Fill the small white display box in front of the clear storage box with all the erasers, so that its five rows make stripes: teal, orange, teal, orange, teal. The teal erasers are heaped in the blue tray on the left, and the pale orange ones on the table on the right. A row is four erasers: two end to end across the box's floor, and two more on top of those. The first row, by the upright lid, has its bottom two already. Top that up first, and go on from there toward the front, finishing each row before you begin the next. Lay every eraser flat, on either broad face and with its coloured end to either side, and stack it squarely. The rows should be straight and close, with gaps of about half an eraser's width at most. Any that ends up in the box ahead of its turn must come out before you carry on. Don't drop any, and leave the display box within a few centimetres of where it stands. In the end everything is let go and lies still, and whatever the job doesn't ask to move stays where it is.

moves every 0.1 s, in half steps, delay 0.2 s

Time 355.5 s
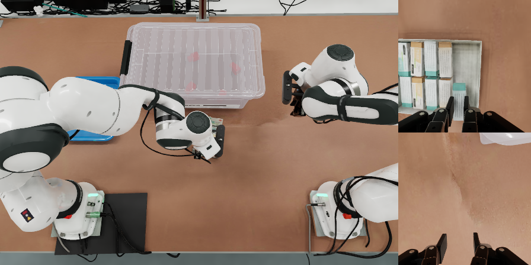C570 R593724358499600499513501599042e636589271 L496749325500600508489508401018e411604297

L508516502
L512508502
L514502502
L512496502
L510494500
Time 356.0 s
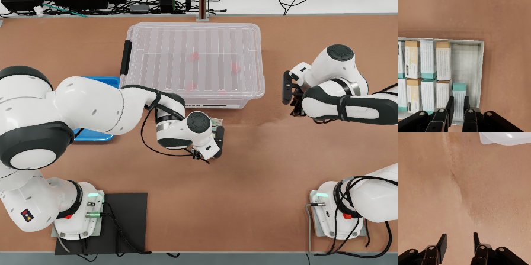C570 R593724358499600499513501599042e636589271 L495752326498600507486507401018e412606298

L506494498
L502496496
L500496496
hold
hold
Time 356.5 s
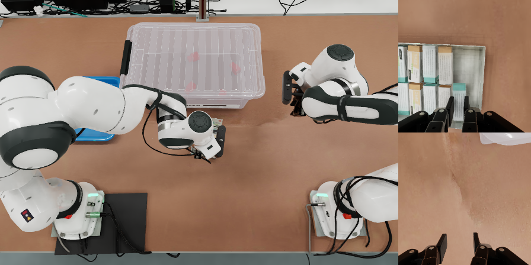C570 R593724358499600499513501599042e636589271 L496752326499600507486507401018e413606299

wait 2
L496498500
L496498500
L496498500
L496498500
L496498498
L494498498
L492498498500502500490
L490498500500504502490
L488496502500506502490
L488496502500508502490
L486494504500508504490
L488494504500506502490
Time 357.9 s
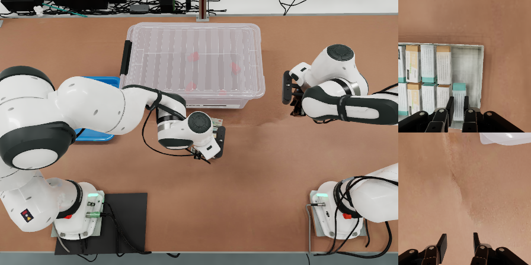C570 R593724358499600499513501599042e636589271 L496752326499600507485507401018e413606298

L490494504
L490496504
L492496504
L492496504
L492496504
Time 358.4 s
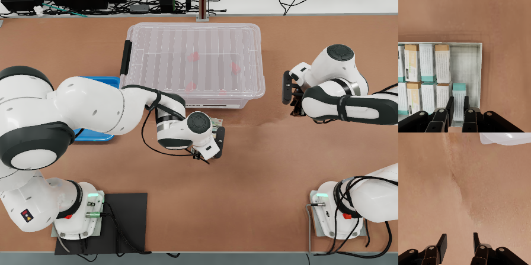C570 R593724358499600499513501599042e636589271 L495752326499600507484507402018e412606298

L494496502
L496498500
hold
hold
hold
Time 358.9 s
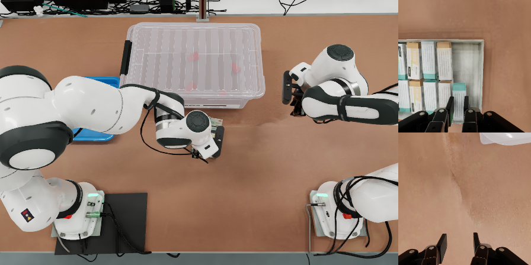C570 R593724358499600499513501599042e636589271 L495751327499600508482507402018e412605298

hold
hold
hold
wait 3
L500500500500500502514
hold
